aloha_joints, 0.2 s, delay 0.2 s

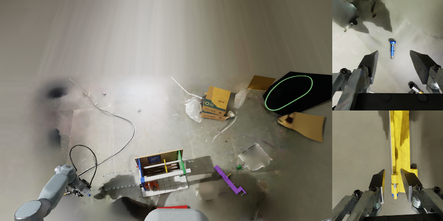R joints -20 14 -107 57 -156 -8 -13, 117 -774 61, 24 -28 -93, -94 16 -29, 26. L joints 22 -23 55 -62 21 -29 44, 310 538 75, -10 -6 -99, -86 51 6, 49. Camera 41 14 1564, 50 2 -87, 1 -100 -2
[0.387, -0.396, 0.959, -1.091, 0.364, -0.504, 0.769, 0.49, -0.355, 0.244, -1.871, 1.002, -2.721, -0.144, -0.234, 0.26]

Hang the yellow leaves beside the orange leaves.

[0.387, -0.396, 0.959, -1.091, 0.364, -0.504, 0.769, 0.50, -0.392, 0.348, -1.967, 0.878, -2.592, -0.206, -0.262, 0.24]
